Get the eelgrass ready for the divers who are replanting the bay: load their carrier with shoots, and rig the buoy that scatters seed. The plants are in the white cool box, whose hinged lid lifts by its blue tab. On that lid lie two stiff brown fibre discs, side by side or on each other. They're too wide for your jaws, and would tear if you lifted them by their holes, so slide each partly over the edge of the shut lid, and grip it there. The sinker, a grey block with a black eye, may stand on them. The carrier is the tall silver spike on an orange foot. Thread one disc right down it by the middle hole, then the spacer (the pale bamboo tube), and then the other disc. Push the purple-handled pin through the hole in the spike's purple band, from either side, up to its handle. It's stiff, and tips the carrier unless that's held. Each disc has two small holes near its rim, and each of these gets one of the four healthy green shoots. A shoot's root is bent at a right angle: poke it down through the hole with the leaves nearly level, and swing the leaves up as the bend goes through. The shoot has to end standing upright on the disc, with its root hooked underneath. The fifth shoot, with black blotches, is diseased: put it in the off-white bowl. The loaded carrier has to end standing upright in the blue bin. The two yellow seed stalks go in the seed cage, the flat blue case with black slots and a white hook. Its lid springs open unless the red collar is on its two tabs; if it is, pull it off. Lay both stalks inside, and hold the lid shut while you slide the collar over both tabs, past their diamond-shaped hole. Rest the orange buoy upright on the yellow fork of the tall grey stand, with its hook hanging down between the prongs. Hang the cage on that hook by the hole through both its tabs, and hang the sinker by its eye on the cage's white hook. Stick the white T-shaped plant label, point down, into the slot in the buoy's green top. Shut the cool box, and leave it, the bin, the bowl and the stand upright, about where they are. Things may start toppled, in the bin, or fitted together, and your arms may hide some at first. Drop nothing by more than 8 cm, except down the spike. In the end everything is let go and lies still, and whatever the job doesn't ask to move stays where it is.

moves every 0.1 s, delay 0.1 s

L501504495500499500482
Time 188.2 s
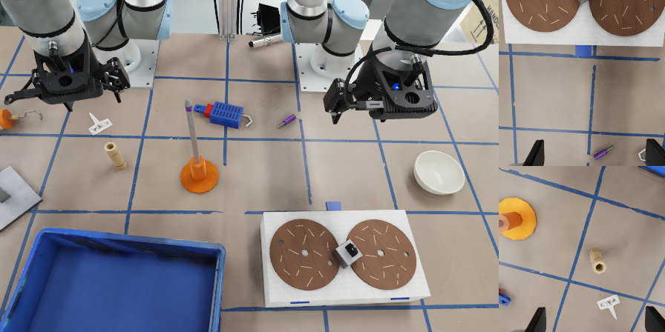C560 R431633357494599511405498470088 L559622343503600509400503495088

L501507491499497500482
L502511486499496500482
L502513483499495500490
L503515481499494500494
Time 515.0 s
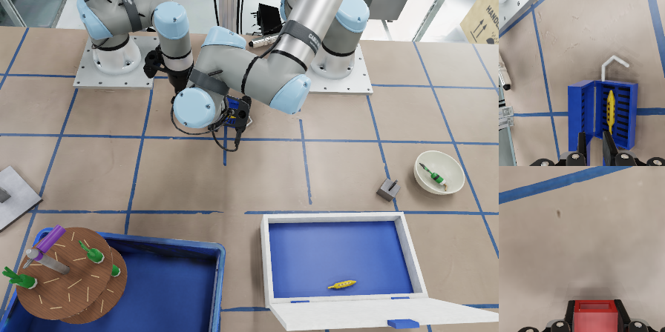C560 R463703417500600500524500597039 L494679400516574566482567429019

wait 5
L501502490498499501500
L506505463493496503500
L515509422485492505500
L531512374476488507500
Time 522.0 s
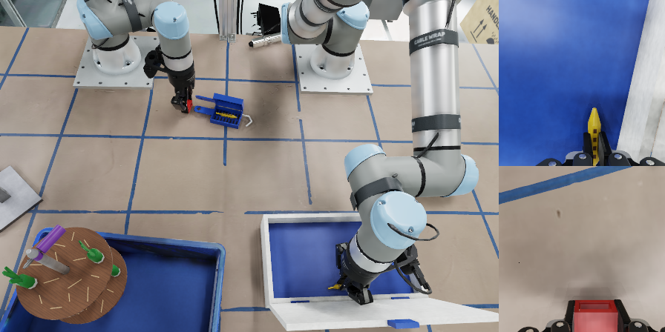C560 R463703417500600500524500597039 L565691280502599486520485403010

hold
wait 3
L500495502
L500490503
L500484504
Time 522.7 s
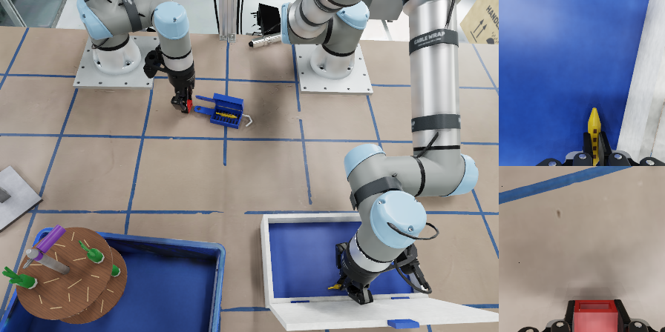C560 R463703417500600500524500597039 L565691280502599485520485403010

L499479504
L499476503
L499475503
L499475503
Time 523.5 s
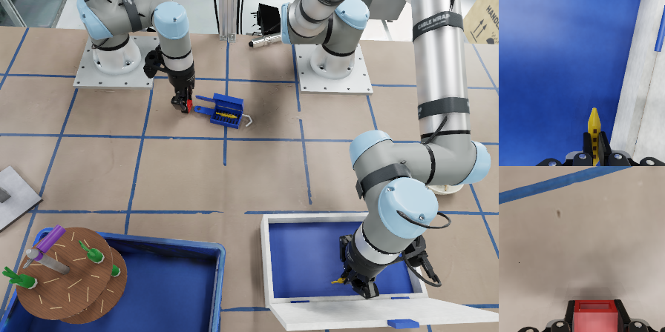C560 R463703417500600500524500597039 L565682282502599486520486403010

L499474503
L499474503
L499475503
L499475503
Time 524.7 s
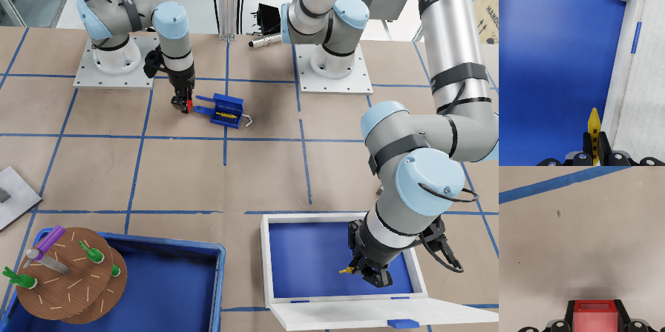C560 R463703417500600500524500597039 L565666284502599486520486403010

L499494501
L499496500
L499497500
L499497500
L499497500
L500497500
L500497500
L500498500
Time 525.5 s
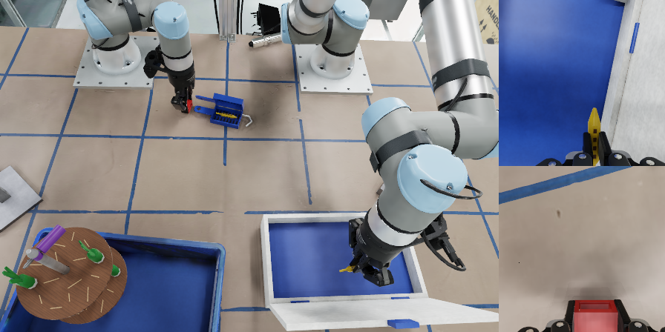C560 R463703417500600500524500597039 L564665284502599486520486403010

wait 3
L483506511503502501490
L440524543512508503490
L384546595526515506490
L392544590524514505490
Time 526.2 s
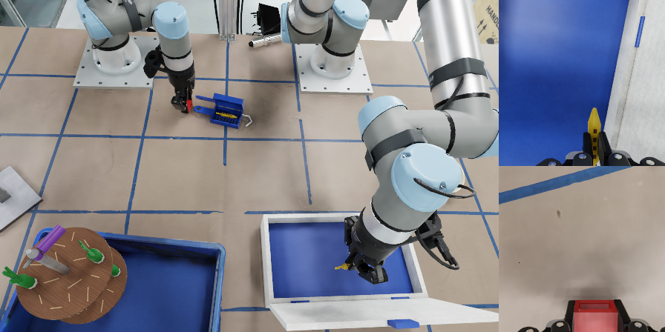C560 R463703417500600500524500597039 L559666288501599489518489402010

L415534575520511504490
L392541617528516504490
L417531595522513503490
L434524578518510502490
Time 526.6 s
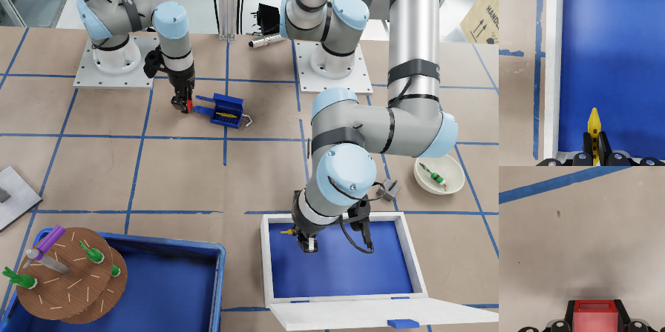C560 R463703417500600500524500597039 L534676310497600509506510401010

L411530629528515501490
L431523606523512500490
L445518587519510500490
L433520635527514498490
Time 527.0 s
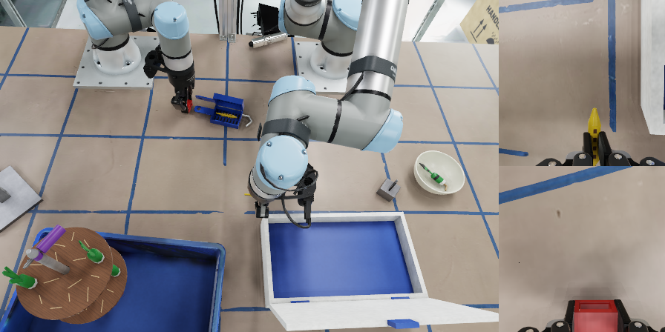C560 R463703417500600500524500597039 L515683335498596529496529404010

L450515608522511498490
L440514656531515495490
L457509624524512496490
L461506640527513494490
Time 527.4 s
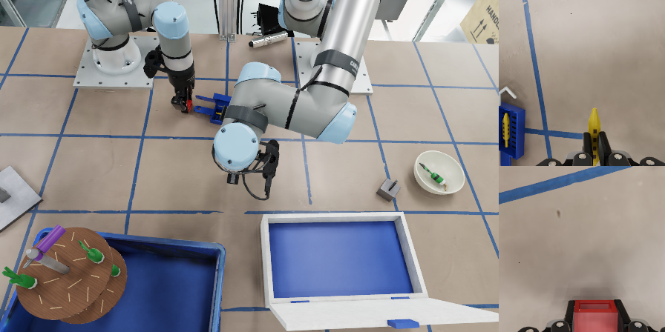C560 R463703417500600500524500597039 L502687364504588547487547413010

L475503603520510495490
L481501590517508495490
L489500560511505496490
L494499538507503497490
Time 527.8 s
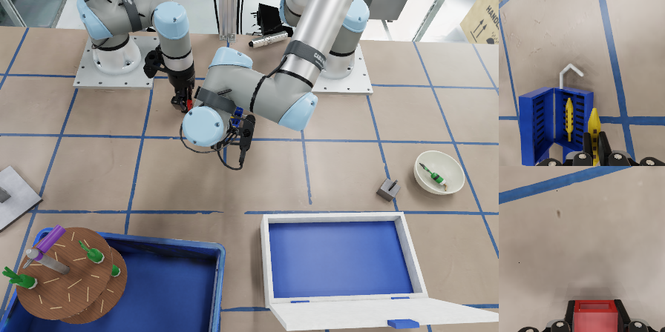C560 R463703417500600500524500597039 L494688391513578562482563424010

L497499521504502498490
L499500511
L499500506
L500500503
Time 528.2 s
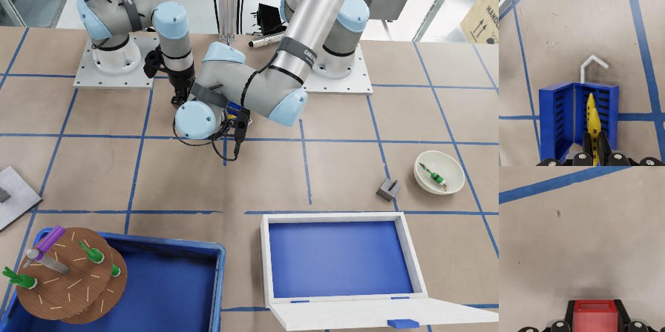C560 R463703417500600500524500597039 L493688398515575565481566428010

L500501502
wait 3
L501505505
L502509509
L503513512
L503516514
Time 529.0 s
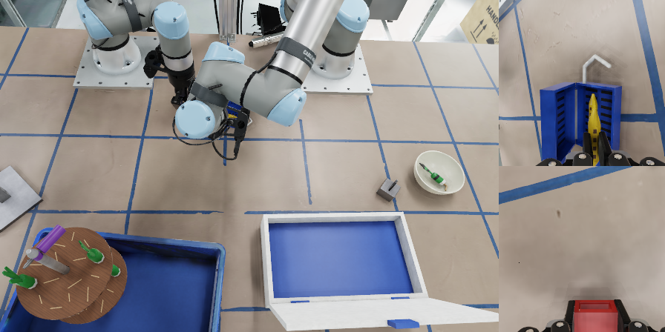C560 R463703417500600500524500597039 L494689399516574565481567428010

L503517515
L503517515
L503516515
L503515514
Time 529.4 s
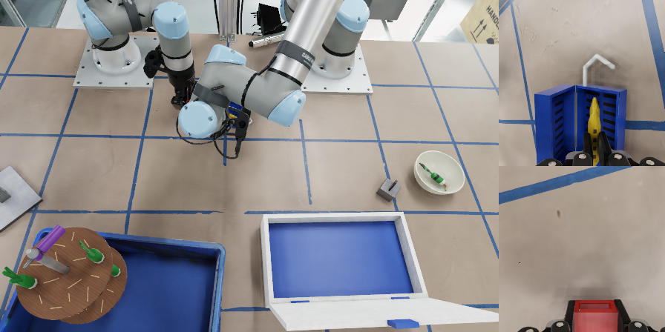C560 R463703417500600500524500597039 L494693403516574565481567428010

L502514513
L502512511
L501509508
L501506505
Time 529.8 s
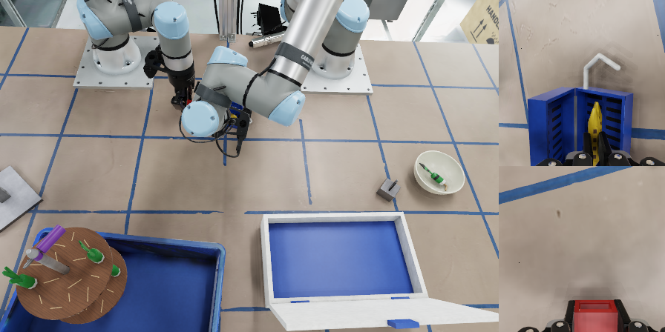C560 R463703417500600500524500597039 L495696406516574565481567428010

L500503503500500501514
L500502502500500501509
L500501501500500501509
L500500500500500500509
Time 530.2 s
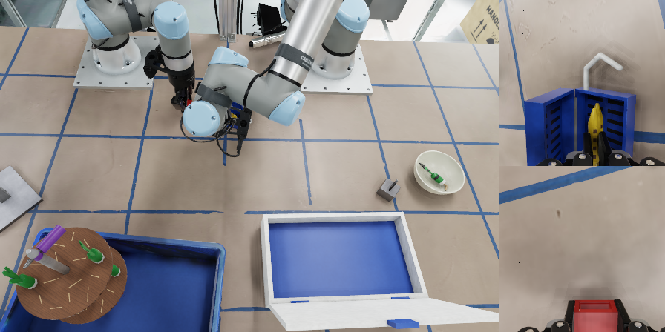C560 R463703417500600500524500597039 L495698407516574565481567428013

hold
hold
hold
hold
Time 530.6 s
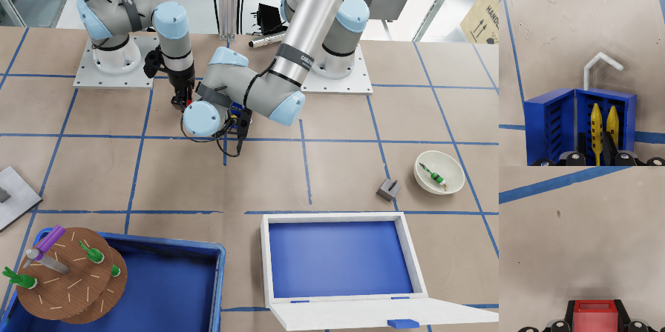C560 R463703417500600500524500597039 L495698407516574565481567428019

hold
hold
hold
hold
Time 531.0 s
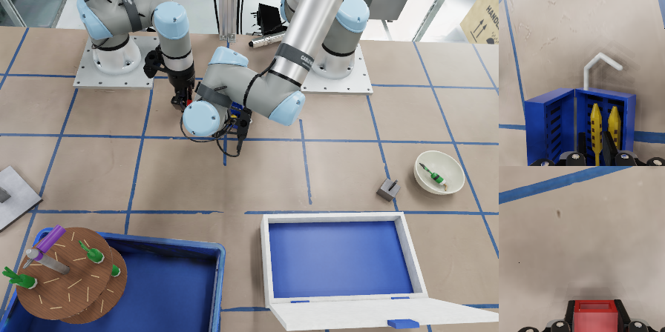C560 R463703417500600500524500597039 L495697407516574565481567428019

hold
L499496497
L498492493
L498488490
L497486488
L497484486
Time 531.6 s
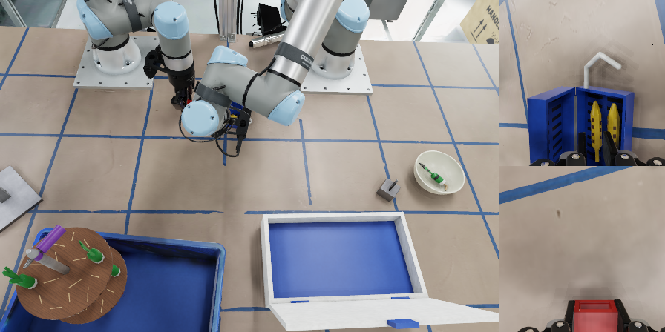C560 R463703417500600500524500597039 L495696406516574565481567428019

L497483485
L498482486
L498482487
L499480490500500500481
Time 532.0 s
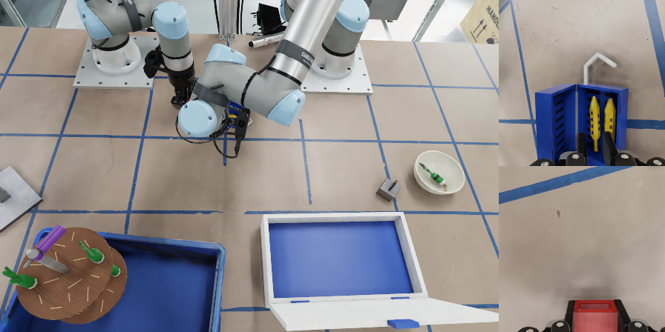C560 R463703417500600500524500597039 L494692402516574565481567428019

L499479492500500501481
L499478493500500501481
L499477494
L499477495500499500493
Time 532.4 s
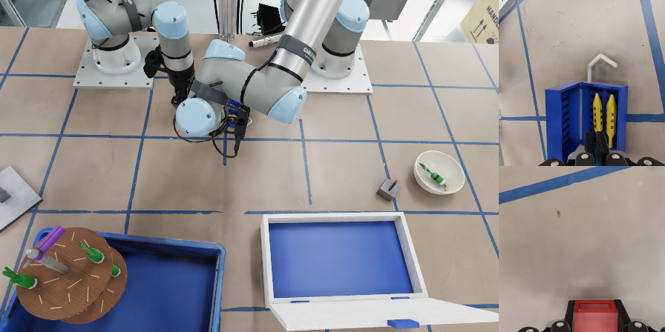C560 R463703417500600500524500597039 L494687400516574565481567428004

L499476496
L499476496
L500476496
L500482497
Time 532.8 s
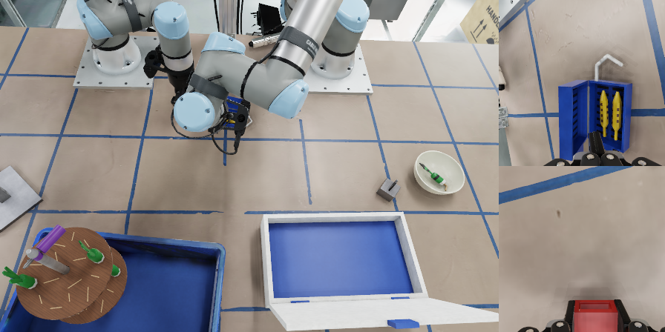C560 R463703417500600500524500597039 L493682399516574565481567428000

L500487498
L500492499
L500496499
L500497499
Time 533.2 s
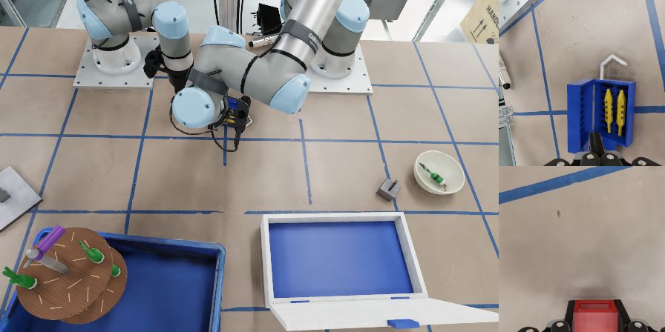C560 R463703417500600500524500597039 L493679399516574565482567428000

hold
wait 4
L500501501499500501500
L501502503497499503500
L502503506493498506500
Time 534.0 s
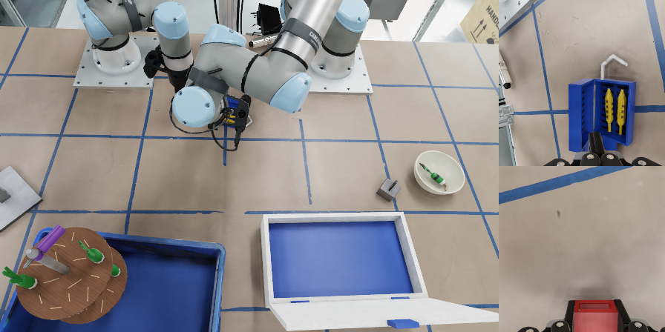C560 R463703417500600500524500597039 L493678399515574565482567428000

L503505510490496510500
L504506513486495514500
L504507517482493518500
L505508521479493521500
